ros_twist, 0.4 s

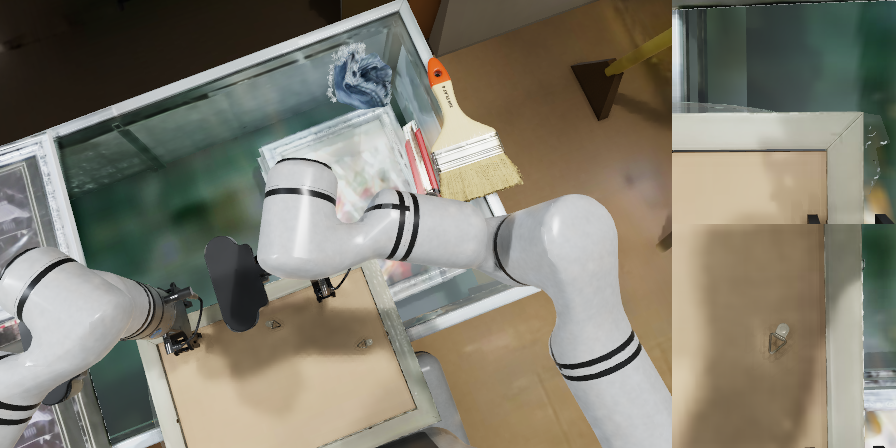R 326 -2 32, -5 0 -100, 100 0 -5, 41. L 328 188 32, -5 0 -100, 100 -1 -5, 41. Camera 248 1 755, 18 -7 -98, -36 -93 0

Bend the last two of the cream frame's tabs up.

right_twist: {linear: {x: 0.005, y: -0.001, z: 0.000}, angular: {x: 0.00, y: -0.01, z: -0.01}}
right_gripper: {position: 0.020}
left_twist: {linear: {x: -0.001, y: 0.000, z: 0.000}, angular: {x: 0.00, y: 0.00, z: 0.00}}
left_gripper: {position: 0.020}
